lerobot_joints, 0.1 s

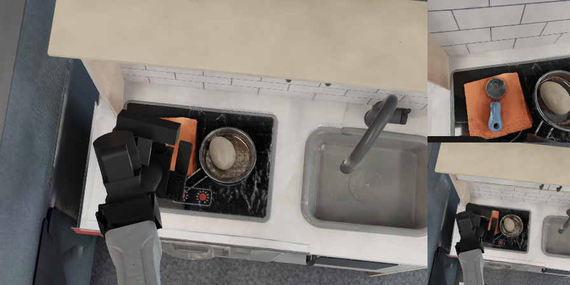R joints 20 94 56 -16 19 22, 368 88 64, 63 -13 -76, -15 -99 3, 74. Camera 161 -30 1217, 22 2 -98, 10 -99 0
{"j1.pos": 19.8, "j2.pos": 94.2, "j3.pos": 55.9, "j4.pos": -15.8, "j5.pos": 19.5, "j6.pos": 21.6, "grip.pos": 100}

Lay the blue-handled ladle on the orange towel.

{"j1.pos": 20.1, "j2.pos": 91.6, "j3.pos": 56.2, "j4.pos": -13.8, "j5.pos": 20.4, "j6.pos": 22.0, "grip.pos": 99}
